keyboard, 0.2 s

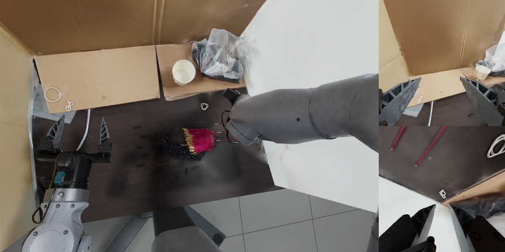R 324 654 180, 30 83 47, -83 -1 56, 27. L -142 517 65, 3 29 96, 100 1 -3, 83. Camera 713, 21 97 11, 98 -21 0

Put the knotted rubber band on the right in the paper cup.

R> d3 f17 w4 e2
